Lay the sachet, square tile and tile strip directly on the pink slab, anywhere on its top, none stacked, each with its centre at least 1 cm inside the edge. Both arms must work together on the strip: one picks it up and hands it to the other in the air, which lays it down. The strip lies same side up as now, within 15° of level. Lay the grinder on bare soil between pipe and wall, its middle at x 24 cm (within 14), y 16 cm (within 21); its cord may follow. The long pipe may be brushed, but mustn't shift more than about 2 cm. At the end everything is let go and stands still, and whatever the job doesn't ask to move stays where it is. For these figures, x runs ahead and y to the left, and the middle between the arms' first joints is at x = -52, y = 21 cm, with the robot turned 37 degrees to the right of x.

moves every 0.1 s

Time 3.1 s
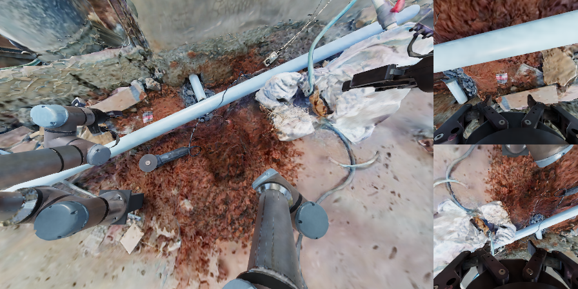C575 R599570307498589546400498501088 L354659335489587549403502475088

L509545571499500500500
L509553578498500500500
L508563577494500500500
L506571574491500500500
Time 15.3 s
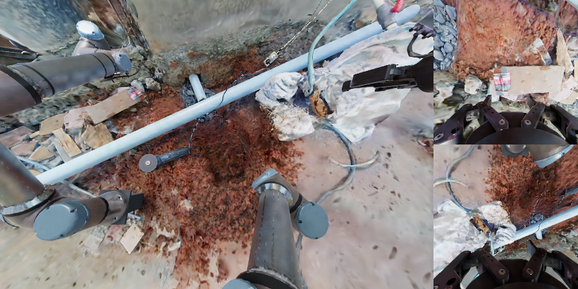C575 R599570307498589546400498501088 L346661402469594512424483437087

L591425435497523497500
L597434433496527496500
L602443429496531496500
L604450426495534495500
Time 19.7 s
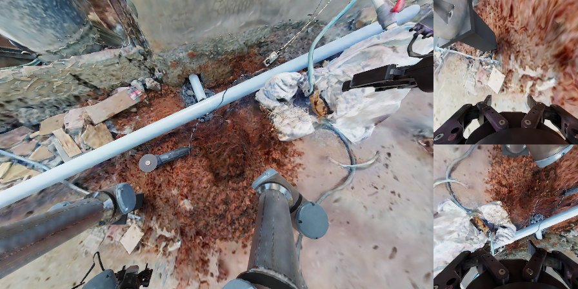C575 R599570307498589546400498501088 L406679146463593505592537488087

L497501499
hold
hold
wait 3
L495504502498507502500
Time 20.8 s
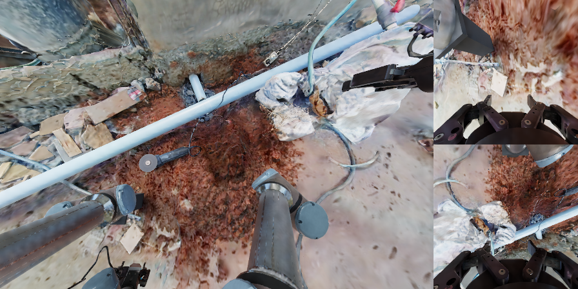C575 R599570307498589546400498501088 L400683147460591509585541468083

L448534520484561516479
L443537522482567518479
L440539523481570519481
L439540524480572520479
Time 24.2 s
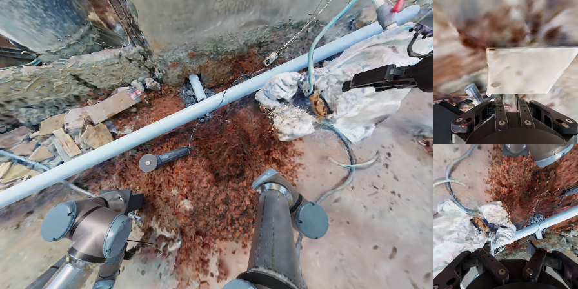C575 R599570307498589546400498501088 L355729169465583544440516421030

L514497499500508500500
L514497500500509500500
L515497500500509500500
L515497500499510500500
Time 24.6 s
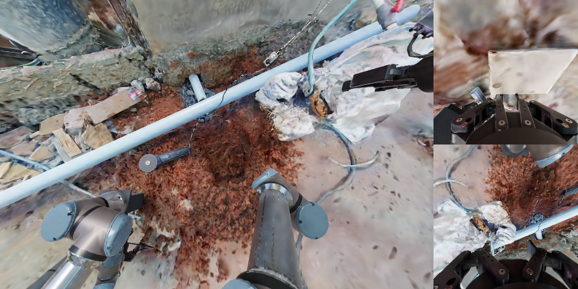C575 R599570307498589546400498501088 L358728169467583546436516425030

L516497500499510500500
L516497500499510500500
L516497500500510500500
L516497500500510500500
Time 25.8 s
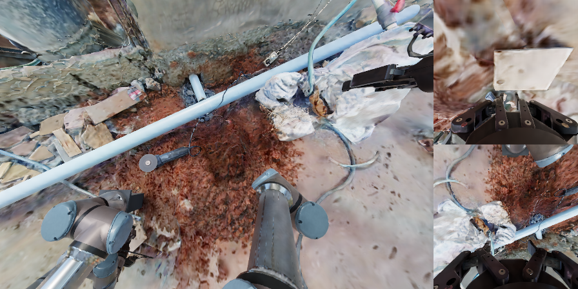C575 R599570307498589546400498501088 L366724170476583551424516437030

L501480491512475498512
L503486486517465498512
L504490479523452497524
L505492474528443496524
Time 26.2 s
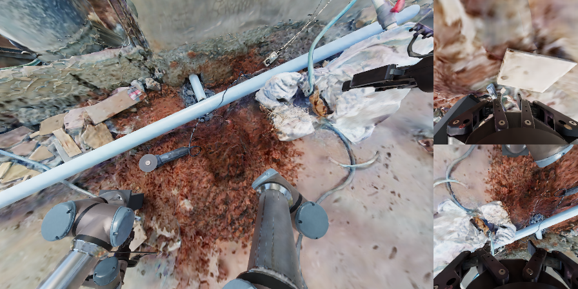C575 R599570307498589546400498501088 L366719167463576553444527422041

L506493471532436495524
L507494468534432495523
L508495468535430495524
L509496467535429495522
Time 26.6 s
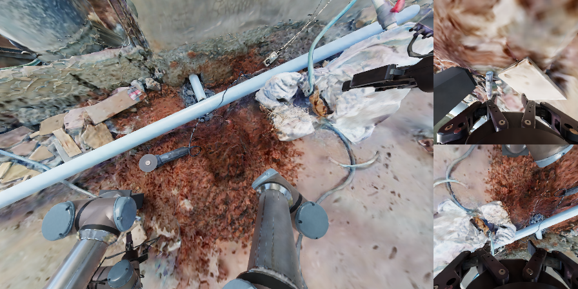C575 R599570307498589546400498501088 L367718160438565544493552415064

L510497467533432496521
L511498467532436496520
L519503463525449497512
L527508459520461498511
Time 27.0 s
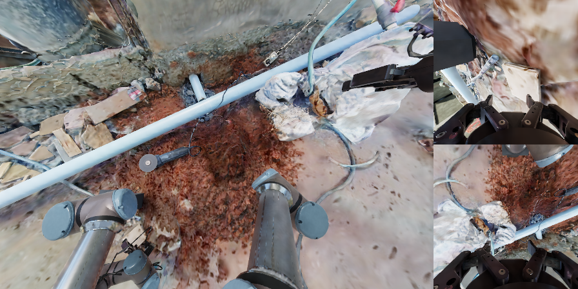C575 R599570307498589546400498501088 L370717152422559523536571439084

L529510462513475499505
L528511466507485499500
L520509477504492500500
L513506486502496500500
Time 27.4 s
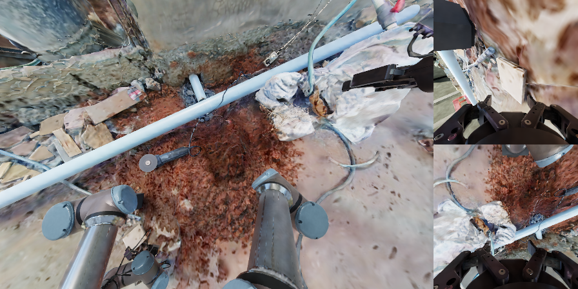C575 R599570307498589546400498501088 L376719144420558515545575451087

L507504492
L504502496
L502501498
hold
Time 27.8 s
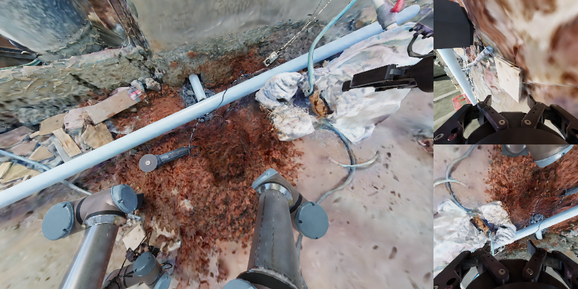C575 R599570307498589546400498501088 L378720142419558514546575453087

hold
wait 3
L495504502505501498500
L491508503511501496500
L485512505513501496500
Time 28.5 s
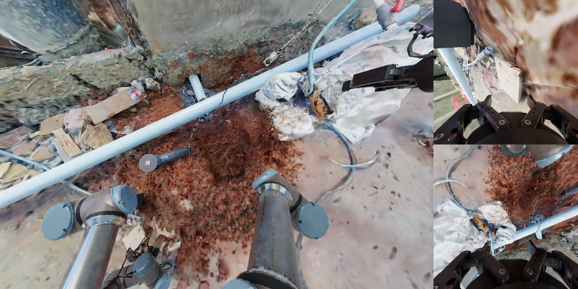C575 R599570307498589546400498501088 L377721142420558516546576455087

L481515505513501496500
L478517506510501497500
L477518506506500498500
L478516506504500499500
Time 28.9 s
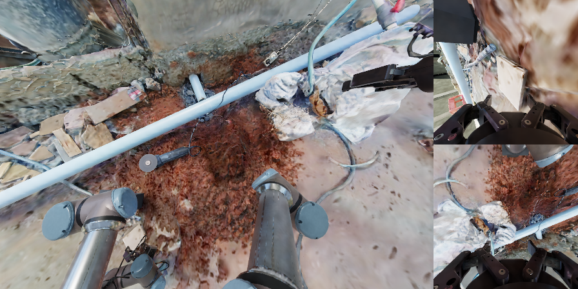C575 R599570307498589546400498501088 L372725144422559522548579462087

L480514506
L483511505
L486509504
L488508504
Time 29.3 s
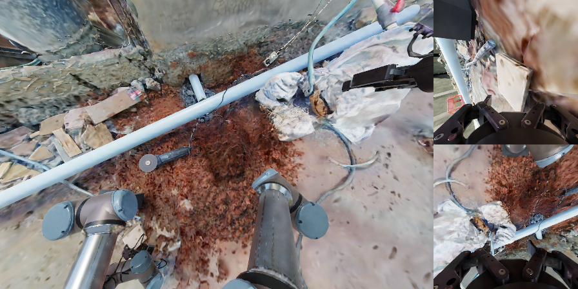C575 R599570307498589546400498501088 L368728145422558523549579463087

L490507503
L492505503
L495503502
L496497501502500502500
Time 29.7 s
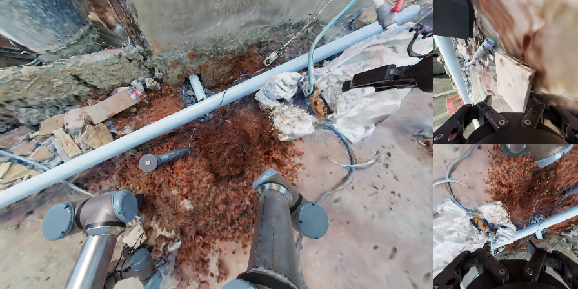C575 R599570307498589546400498501088 L366730145422558523549579463087

L497492500505499505500
L498486499508499508500
L499482496510498510500
L499476495511498511500
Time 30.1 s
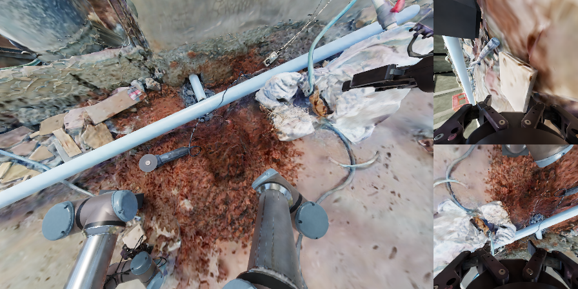C575 R599570307498589546400498501088 L366727146419553526544584469087

L498472495512497511500
L497469498506498506482
L497468500501500501482
L495474504492501493470
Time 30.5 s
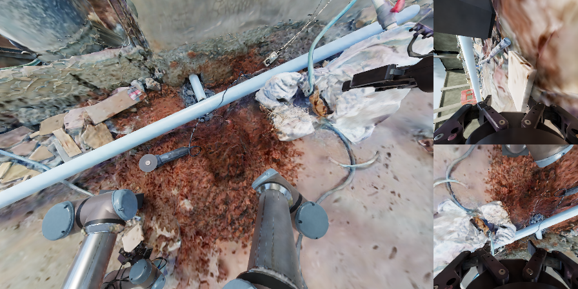C575 R599570307498589546400498501088 L365721145416546527540588475081

L494480507485503487470
L493488510480504482470
L492493511477504480475
L492498511479504481477
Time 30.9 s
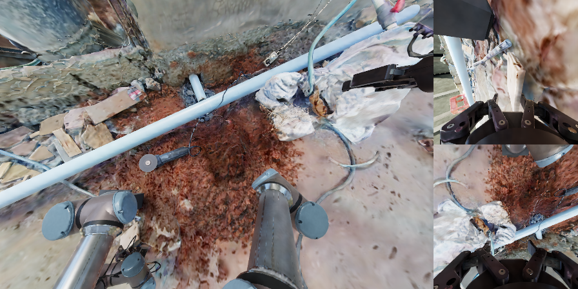C575 R599570307498589546400498501088 L364718147423560522550578461052

L493501510482503484479
L495501507487502489460
L497501505492501493460
L498500503496501496463
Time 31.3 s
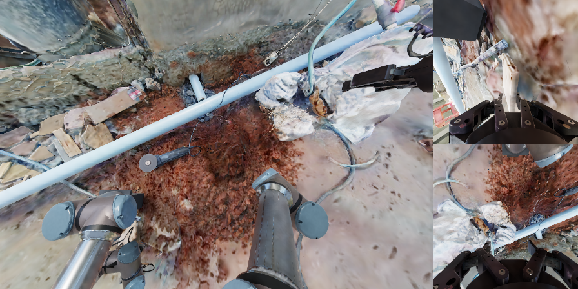C575 R599570307498589546400498501088 L362718149431571516557566451029

L499500502498501498464
L499499501499500499477
L499500501500500500480
L499500501500500500480
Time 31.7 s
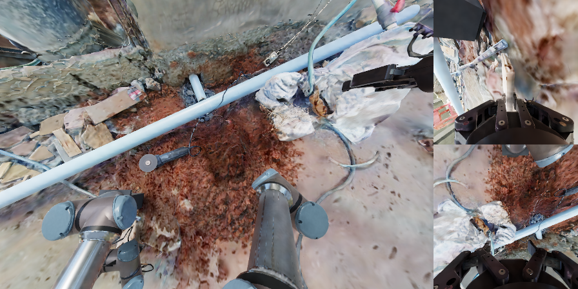C575 R599570307498589546400498501088 L362718149432572515558565451020

L499500501500500500480
hold
hold
hold
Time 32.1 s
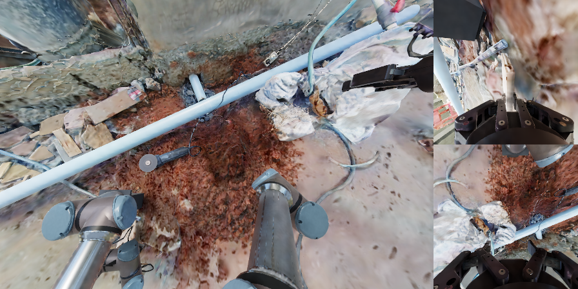C575 R599570307498589546400498501088 L362718149432572514558565451020

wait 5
L500485501
L500470501
L505441494499498500490
L509417487497495500481
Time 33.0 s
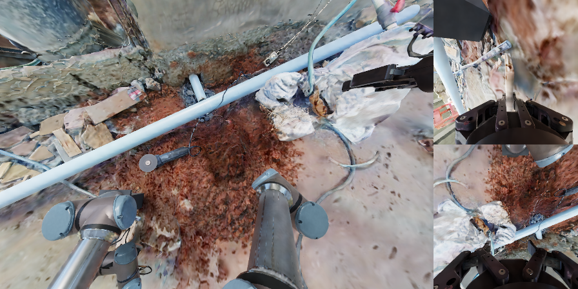C575 R599570307498589546400498501088 L363711149432572514558565451018

L528408482501484500482
L545406479504475500482
L567421465505469499490
L584437452505466498490
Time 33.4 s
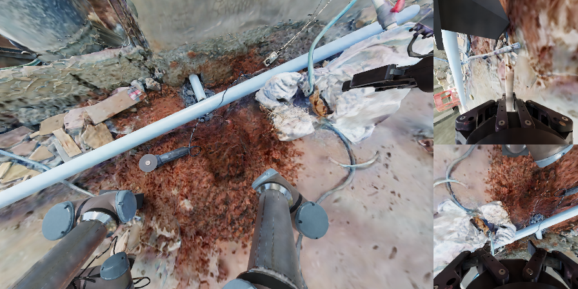C575 R599570307498589546400498501088 L370692144431572506564566460018

L599448444502466497490
L609456442501467496490
L617457449499467495490
L622457458499468494490
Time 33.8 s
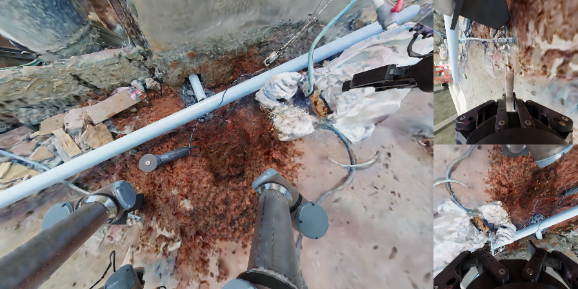C575 R599570307498589546400498501088 L397679129434574486575564484018

L625456475499467493490
L627456489499467493490
L625456513499465493490
L622456532500463494490
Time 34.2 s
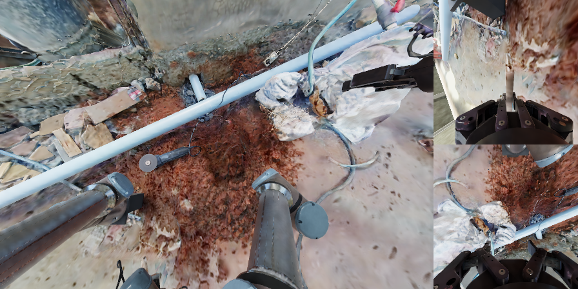C575 R599570307498589546400498501088 L423671125443577470580560502018

L615455551500462494490
L609454565500461494490
L601452577501461493490
L594450585501461493490
